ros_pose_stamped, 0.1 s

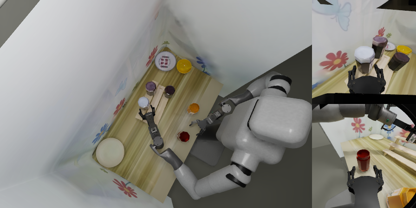R 179 87 122, 41 86 -31, 90 -44 0, 72. L 538 134 191, 72 -60 -35, -64 -77 0, 71. Camera 386 260 1259, 10 -17 -98, -87 -50 0
right_pose: {position: {x: 0.1785, y: 0.0871, z: 0.1222}, orientation: {x: -0.685, y: -0.430, z: -0.498, w: 0.312}}
right_gripper: {position: 0.0721}
left_pose: {position: {x: 0.5376, y: 0.1337, z: 0.1906}, orientation: {x: 0.772, y: -0.280, z: 0.537, w: 0.194}}
left_gripper: {position: 0.0713}

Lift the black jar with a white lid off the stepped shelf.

right_pose: {position: {x: 0.1785, y: 0.0871, z: 0.1224}, orientation: {x: -0.685, y: -0.430, z: -0.498, w: 0.312}}
right_gripper: {position: 0.0724}
left_pose: {position: {x: 0.5459, y: 0.1271, z: 0.1876}, orientation: {x: 0.771, y: -0.280, z: 0.538, w: 0.195}}
left_gripper: {position: 0.0724}
